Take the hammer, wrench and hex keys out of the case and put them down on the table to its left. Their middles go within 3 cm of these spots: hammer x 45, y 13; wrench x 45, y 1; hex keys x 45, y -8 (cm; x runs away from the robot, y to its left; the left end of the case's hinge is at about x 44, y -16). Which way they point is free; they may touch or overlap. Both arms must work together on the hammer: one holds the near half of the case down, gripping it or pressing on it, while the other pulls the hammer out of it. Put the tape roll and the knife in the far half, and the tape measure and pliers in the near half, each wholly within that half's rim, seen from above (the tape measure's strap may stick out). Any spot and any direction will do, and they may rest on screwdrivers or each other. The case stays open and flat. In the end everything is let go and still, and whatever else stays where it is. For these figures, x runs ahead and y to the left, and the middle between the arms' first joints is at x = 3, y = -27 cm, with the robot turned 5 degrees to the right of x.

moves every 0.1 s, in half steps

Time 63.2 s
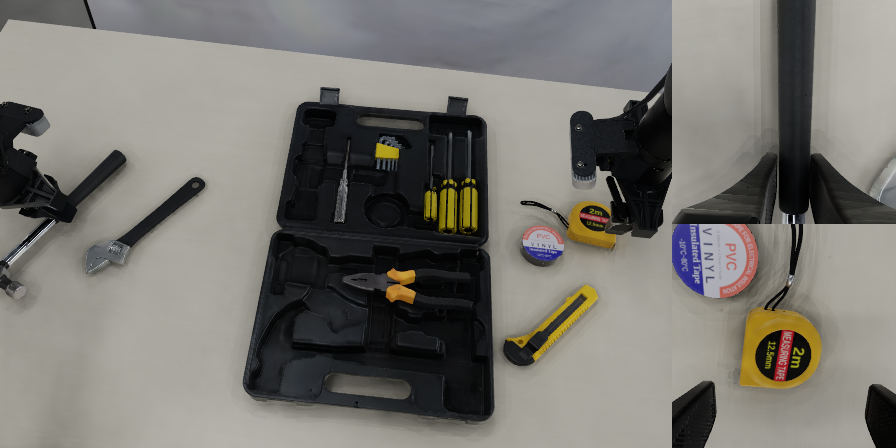C558 R585662360501599514513486598079 L414676364537592512584473453017

R498506502498504502500 L502500500502500500521
R498512502498510502500 L502500500502500500521
R499528504495520505500 L502500502502500500516
R497546505491530508500
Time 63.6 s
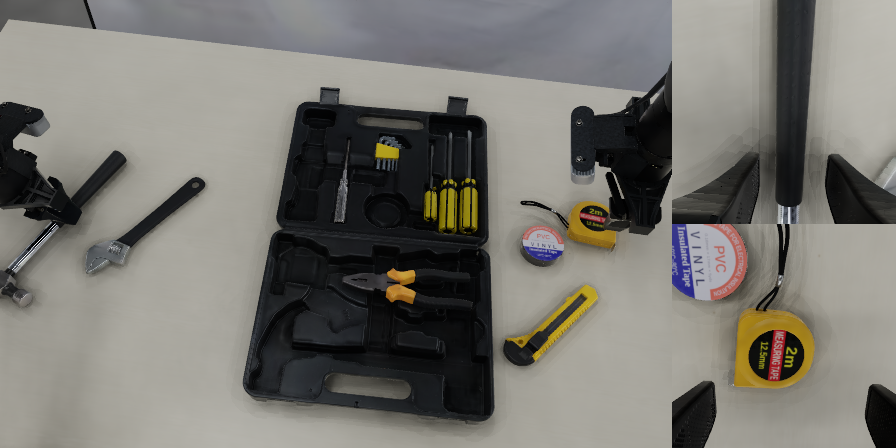C558 R586663361501599515518485597079 L414676364537592512584472453037

R496572503487524506500 L501486504504500501500
R495590497483514505500 L501470506507500503500
R495580495484506503500 L497444507513500504500
R495562495490502502500 L493422507517500505500
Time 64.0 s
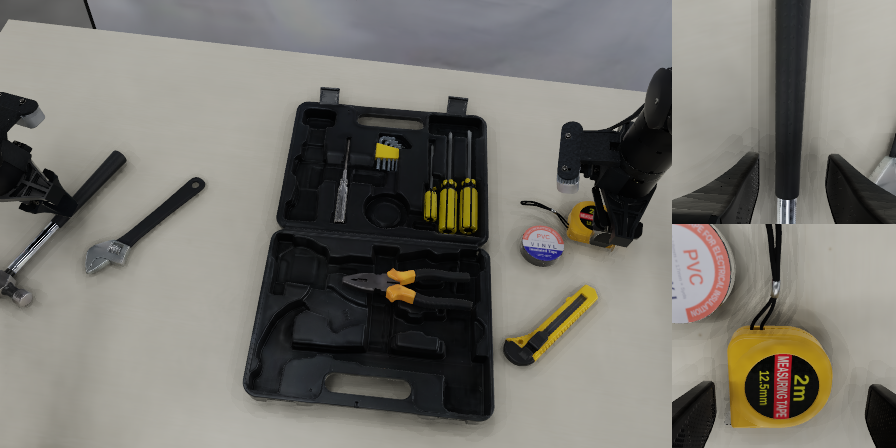C558 R586673361501600508525492596079 L413673364536592515584475452037

R493538497494502501500 L495432505515502504500
R494524499498502502493 L488430500511500502500
R494520499498502502493 L483426493509500503500
R496518499 L483434495506500501500
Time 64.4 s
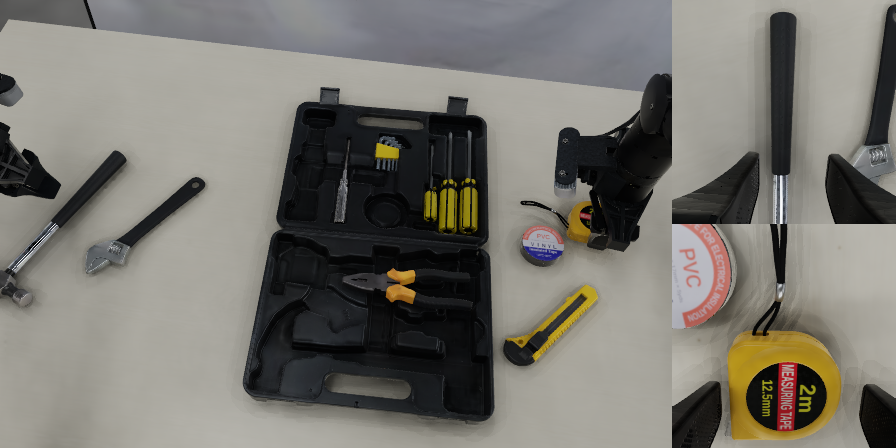C558 R586675361501600507526493596072 L412660364535592520584479450037

R495518497 L484442499507500503500
R495518497 L486452498507500503500
R495518497496502501491 L490468500
R495516497496502501491 L492480503
